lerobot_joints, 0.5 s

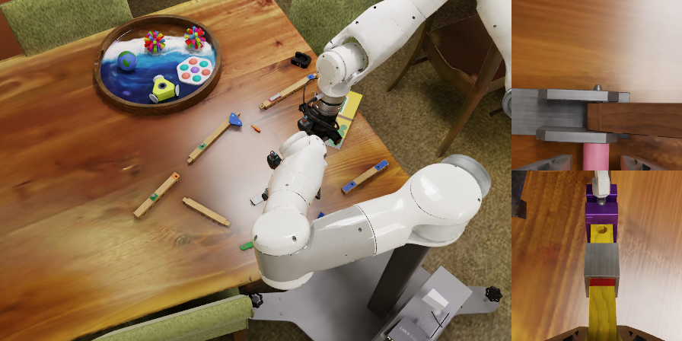R joints 35 -88 -49 -97 107 34 18, 372 70 117, 3 19 -98, 99 -13 0, 12. L joints 3 -27 26 -120 -130 27 51, 364 198 20, 26 -4 -97, -16 -99 0, 22. Camera -33 693 1204, 36 -36 -86, -71 -70 0
{"right_j1.pos": 34.8, "right_j2.pos": -87.8, "right_j3.pos": -48.5, "right_j4.pos": -97.1, "right_j5.pos": 106.6, "right_j6.pos": 33.9, "right_j7.pos": 18.1, "right_grip.pos": 14, "left_j1.pos": 3.0, "left_j2.pos": -26.7, "left_j3.pos": 26.0, "left_j4.pos": -119.6, "left_j5.pos": -129.6, "left_j6.pos": 27.4, "left_j7.pos": 51.3, "left_grip.pos": 27}

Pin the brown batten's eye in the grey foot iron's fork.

{"right_j1.pos": 34.8, "right_j2.pos": -87.8, "right_j3.pos": -48.5, "right_j4.pos": -97.1, "right_j5.pos": 106.6, "right_j6.pos": 33.9, "right_j7.pos": 18.0, "right_grip.pos": 0, "left_j1.pos": 1.0, "left_j2.pos": -24.9, "left_j3.pos": 25.3, "left_j4.pos": -122.1, "left_j5.pos": -131.9, "left_j6.pos": 28.8, "left_j7.pos": 53.2, "left_grip.pos": 28}
